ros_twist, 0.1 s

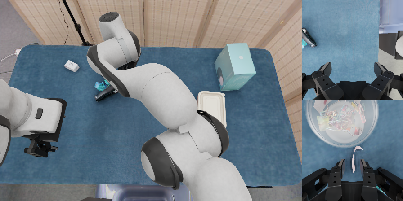R 663 112 44, -13 -8 -99, -96 24 11, 31. L 324 247 307, -1 -3 -100, -100 0 1, 85. Camera 234 -25 831, 36 1 -93, 5 -100 1

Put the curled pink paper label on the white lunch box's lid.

right_twist: {linear: {x: -0.003, y: 0.005, z: -0.043}, angular: {x: 0.00, y: 0.00, z: 0.00}}
right_gripper: {position: 0.032}
left_twist: {linear: {x: 0.000, y: 0.000, z: 0.000}, angular: {x: 0.00, y: 0.00, z: 0.00}}
left_gripper: {position: 0.085}
